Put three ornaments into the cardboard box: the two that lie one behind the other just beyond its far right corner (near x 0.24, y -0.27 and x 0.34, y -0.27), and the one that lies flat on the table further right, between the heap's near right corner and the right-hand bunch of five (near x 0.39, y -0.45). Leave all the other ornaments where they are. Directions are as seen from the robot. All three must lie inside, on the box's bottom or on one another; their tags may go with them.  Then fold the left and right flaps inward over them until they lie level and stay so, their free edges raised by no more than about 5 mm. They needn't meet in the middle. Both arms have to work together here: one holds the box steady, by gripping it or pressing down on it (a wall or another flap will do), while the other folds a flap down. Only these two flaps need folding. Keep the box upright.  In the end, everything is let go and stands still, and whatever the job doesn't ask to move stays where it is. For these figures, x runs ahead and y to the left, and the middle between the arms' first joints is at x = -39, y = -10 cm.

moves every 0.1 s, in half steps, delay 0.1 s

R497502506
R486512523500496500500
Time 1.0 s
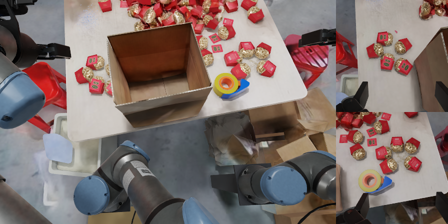C572 R602614338498588547600500504088 L420614327498587549600499507087

R471526547500492500500
R454542572500486500500
R442558588500482502500
R431576603500478502500
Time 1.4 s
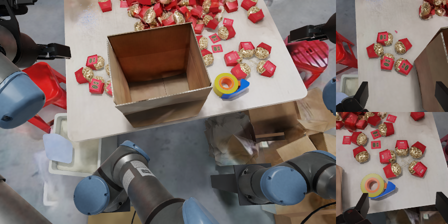C572 R596619347495588547600501510088 L420614327498587549600499507087

R422592610500476502500
R417608614502474500500
R416624610502472502500
R417638604504470502500
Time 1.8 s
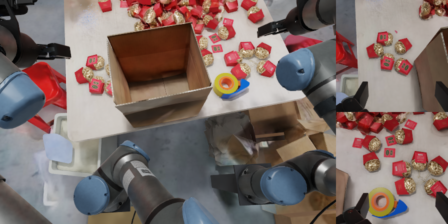C572 R582636367487588546597501525088 L420614327498587549600499507087

R418646592504468502500
R421652578504468502500
R427654563504468502500
R434654549504470502500
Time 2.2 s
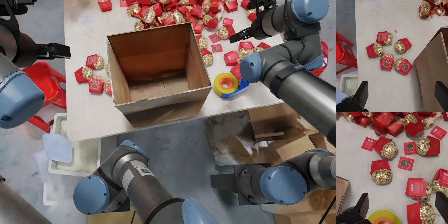C572 R568662383476586545590502543088 L420614327498587549600499507087

R442648534506472501500
R450636521506474501500
R459622508506478501500
R468604501504480502500
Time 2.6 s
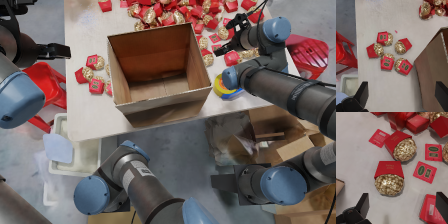C572 R558688390468584543581501558088 L420614327498587549600499507087

R474586497504484502500
R480564496502486502500
R490540497502492500500
R494516497
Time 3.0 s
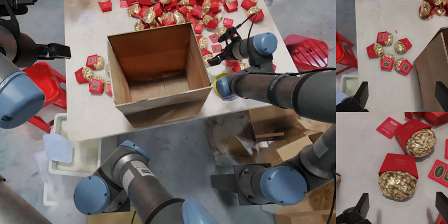C572 R553704389463583541575501566088 L420614327498587549600499507087

R498504498
hold
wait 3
R496510504500500500495
R493522507500500500495
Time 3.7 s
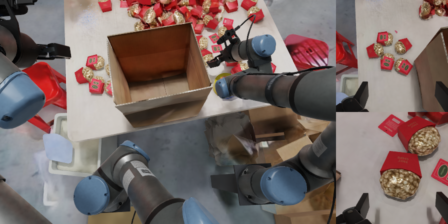C572 R553705389463583541575500567087 L420614327498587549600499507087

R493532509500500500495
R493532511
R493528509
R491528509
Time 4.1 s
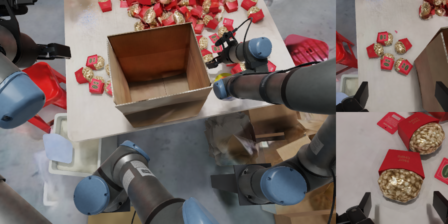C572 R552710390463583541575500567082 L420614327498587549600499507087

R491530507
R493526507
R493520507
R493516509
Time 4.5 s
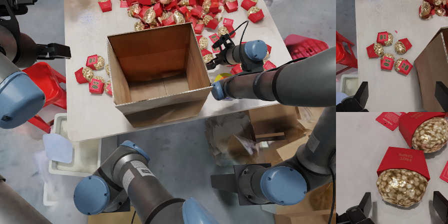C572 R551714391463583541575500567082 L420614327498587549600499507087

R493514507
R495512508
R498506504500500500470
R498504504500500500470
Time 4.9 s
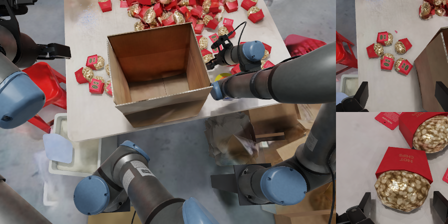C572 R550717393463583541575500567082 L420614327498587549600499507087

R498502502500500500470
R500502502500500500484
R500502500500500500484
R500502500500500500484
R502490498
R502478498
R504468496
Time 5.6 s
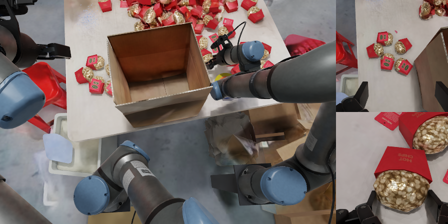C572 R550716393463583542575500567068 L420614327498587549600499507087

R504466496
R504466496
R504466496
R504466496
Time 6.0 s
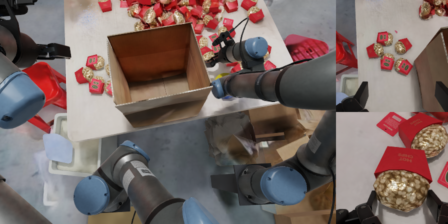C572 R550710392463583541575500567068 L420614327498587549600499507087

R506466497
R504476496
R504488498
hold
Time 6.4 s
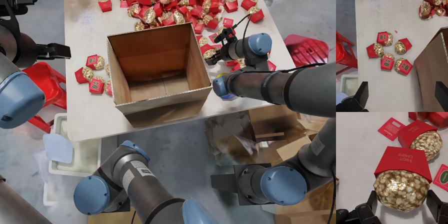C572 R551705391463583542575500567068 L420614327498587549600499507087

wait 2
R494480501
R476432501499498506490
R454360497501496514490
R438292481500494522490
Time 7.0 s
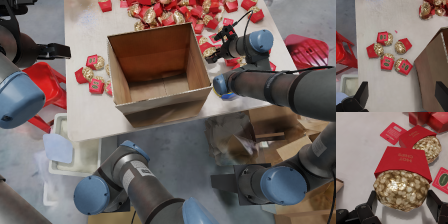C572 R549698391461582541574502567068 L420614327498587549600499507087

R436246457499492524490
R443222430497490526490
R458226405497490524490
R471252392498492522490
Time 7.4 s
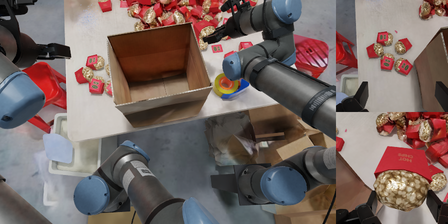C572 R539654383447576538570513571068 L420614327498587549600499507087

R485304396498492518490
R494376427499494512490
R500444466499498506490
R499486492
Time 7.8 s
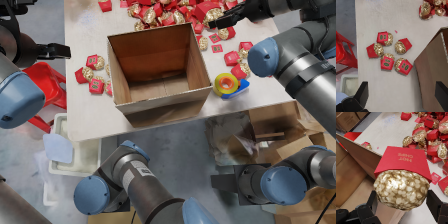C572 R536622367438571534565521573068 L420614327498587549600499507087

hold
hold
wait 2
R479508492496498498490
R431526468483494492490
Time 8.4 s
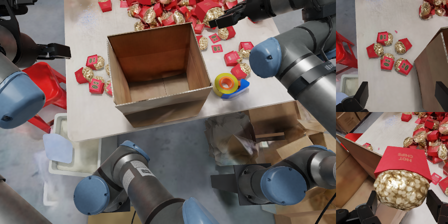C572 R536621366438570535565521573068 L420614327498587549600499507087

R374548432466490482490
R338562396455488473490
R338562374457488467490
R367552375465490466490
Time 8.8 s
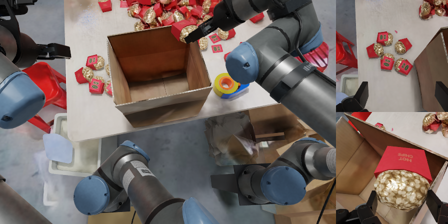C572 R514629353446582515564529572067 L420614327498587549600499507087

R415534408479494474490
R462516456491498487490
R491504491
hold
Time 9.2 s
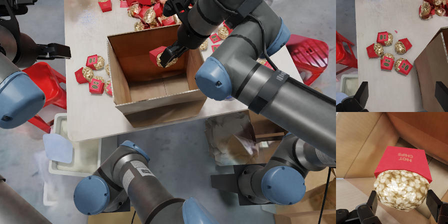C572 R500635338457590503565529570067 L420614327498587549600499507087

hold
hold
R498532502495498491490
R496618498486498466490
R505722488475494435490
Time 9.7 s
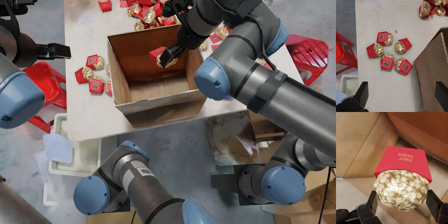C572 R499638338460592501566528570067 L420614327498587549600499507087

R525788469467490412490
R553790453468484404490
R566740449473482415490
R554654462482486440490
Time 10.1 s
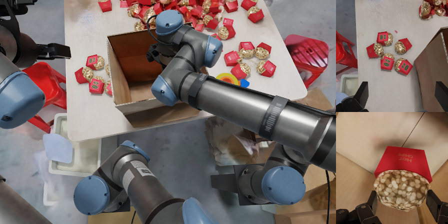C572 R505686332512598482570505572067 L420614327498587549600499507087

R528568481491492473490
R507516495499498492490
hold
hold
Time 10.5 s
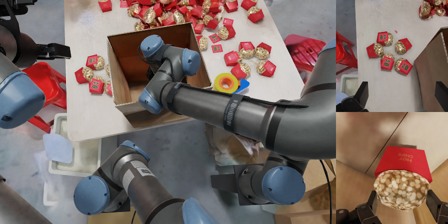C572 R510700329531592478566495575067 L420614327498587549600499507087

hold
R500498500500500500520
R500498500500500500520
R500498500500500500520
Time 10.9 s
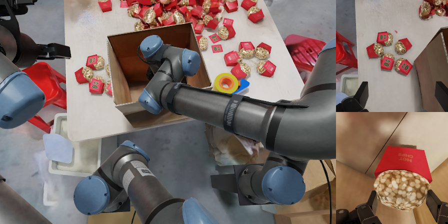C572 R511700329531592478566495575071 L420614327498587549600499507087

R500498500500500502512
hold
hold
hold
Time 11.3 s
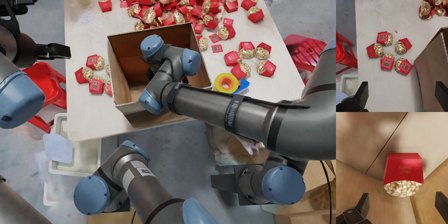C572 R510699329531593478566496575087 L420614327498587549600499507087

hold
R483472508503496512500
R443394528510484541500
R405286546522470577500
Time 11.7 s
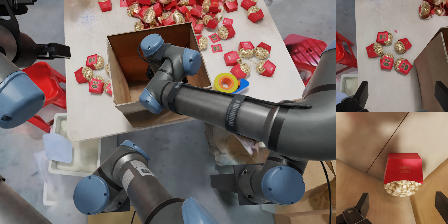C572 R509696330527594479565498576087 L420614327498587549600499507087

R396198549534458598500
R439286528525472565500
R464302514528474555500
R483358504522480537500
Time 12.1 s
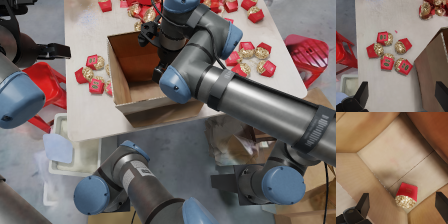C572 R494655337482598496546512588087 L420614327498587549600499507087

R488376503519484532500
R498468500503496506500
hold
hold
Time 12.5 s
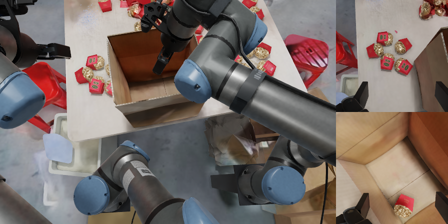C572 R492638337468595503537510592087 L420614327498587549600499507087

hold
hold
R493492531503498506500
R486470613512498517500
R491444718525496531500
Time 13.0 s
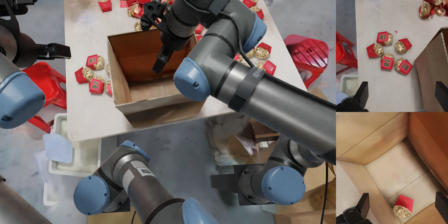C572 R492637341466594504536510593087 L420614327498587549600499507087

R518430787536498538500
R523456698527498525500
R542464673526498519500
R537476621521498510500
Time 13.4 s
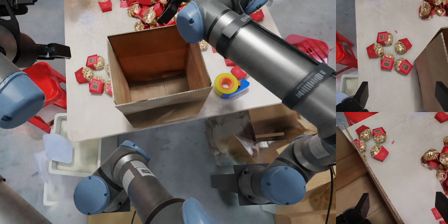C572 R494627381449584519534500594087 L420614327498587549600499507087

R533478604517500510500
R508496523
hold
hold
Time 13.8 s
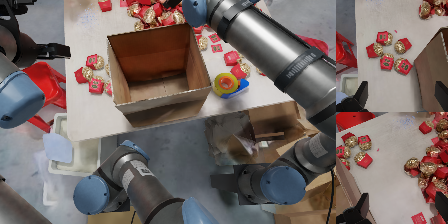C572 R498624395445580525534493594087 L420614327498587549600499507087

hold
R516536522498498498500
R563630571496496496500
R636750621495496491500
R613702591497498494500
R650736580496496496500
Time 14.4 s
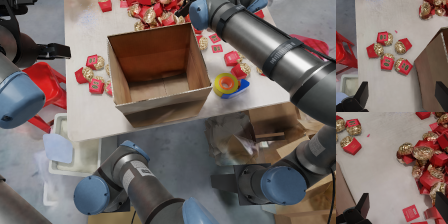C572 R512651408447582523532494595087 L420614327498587549600499507087

R683762560496494500500
R668734550494496499500
R639684515
R595622500
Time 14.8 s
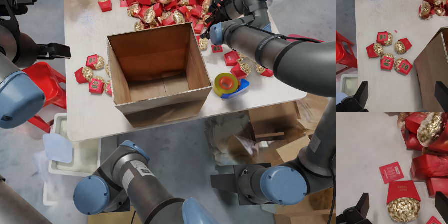C572 R540692418447583519529496596087 L420614327498587549600499507087

R583604499
R520524498
hold
hold
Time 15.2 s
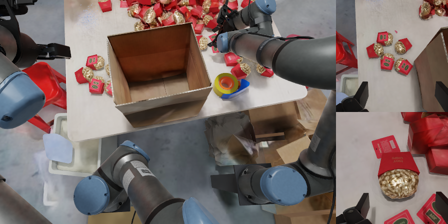C572 R551705418447583519530497595087 L420614327498587549600499507087

hold
R496512502
R492524503
R487532505
R487532505
R489528505
R489530505
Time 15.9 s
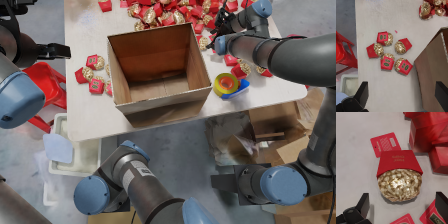C572 R549710419447583519530497595087 L420614327498587549600499507087

R488530503
R488526503
R490520503
R490518503
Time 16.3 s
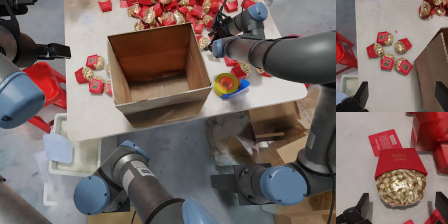C572 R547715419447583519530497595087 L420614327498587549600499507087

R490516503
R490512503
R494508503498498500466
R496506502498498500466
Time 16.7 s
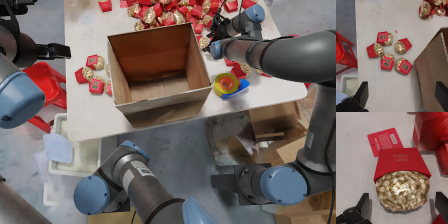C572 R546717419447583519530497595087 L420614327498587549600499507087

R498504500500498500466
R500502500500500500481
R500502500500500500484
R500502500500500500484
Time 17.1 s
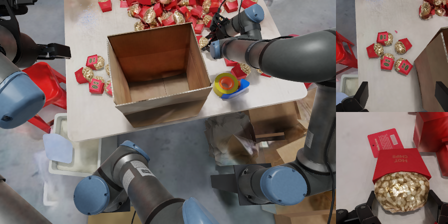C572 R545717420447583518529497596068 L420614327498587549600499507087

R502490500500500500484
R504480498
R506468499
R506464501
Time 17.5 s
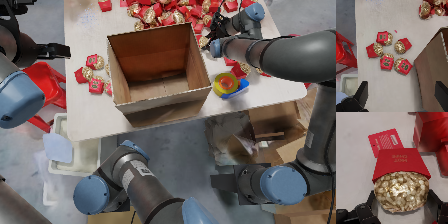C572 R546716419447583518529498596068 L420614327498587549600499507087

R506464499
R506464499
R506462501
R506464501
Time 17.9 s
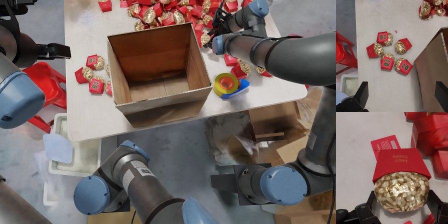C572 R547710419447583518529497596068 L420614327498587549600499507087

R504472500
R502486500
R502494500
R502498500
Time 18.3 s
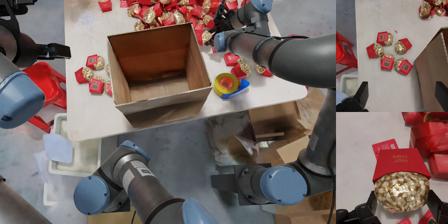C572 R547706419447583518529497596068 L420614327498587549600499507087

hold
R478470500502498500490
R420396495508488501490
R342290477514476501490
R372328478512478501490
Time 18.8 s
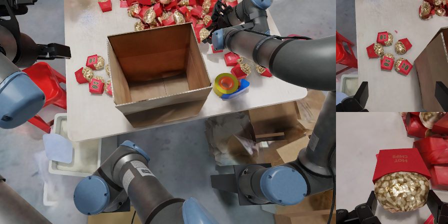C572 R535690418446582518523494597062 L420614327498587549600499507087

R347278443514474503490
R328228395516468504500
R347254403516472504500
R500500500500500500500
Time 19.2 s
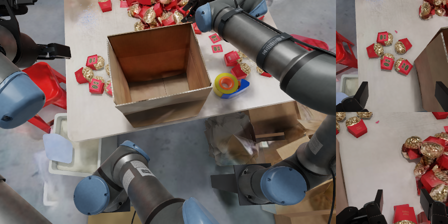C572 R510651406442580515507486599052 L420614327498587549600499507087

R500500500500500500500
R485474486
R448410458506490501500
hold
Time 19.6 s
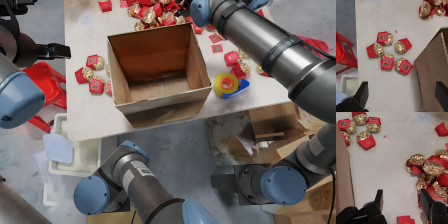C572 R506644402441579515504485599052 L420614327498587549600499507087

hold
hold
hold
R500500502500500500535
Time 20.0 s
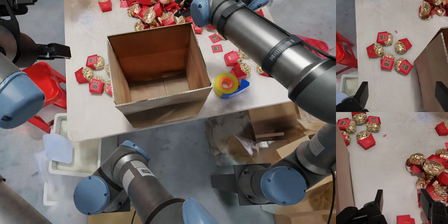C572 R506644403441580515504485599052 L420614327498587549600499507087

R500498500500500500535
R500498500500500500535
R500498500500500500522
R500498500500500500511
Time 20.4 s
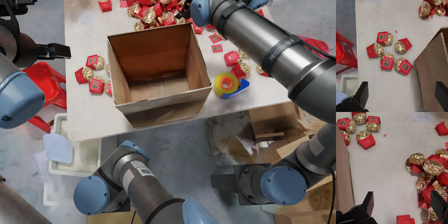C572 R506644403441580515504485599082 L420614327498587549600499507087

hold
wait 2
R519524526495508506500
R558568575488520515500
R581588593486526519500
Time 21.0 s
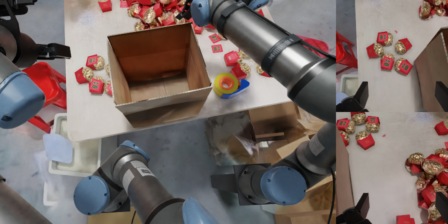C572 R508646405440579515507486599087 L420614327498587549600499507087

R556560560491516511500
R518518518498506504500
hold
hold
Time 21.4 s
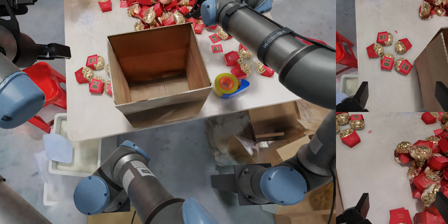C572 R516655415437575517517492598087 L420614327498587549600499507087

hold
hold
R521564510496504496500
R573702528489510489500
R572688526491510489500
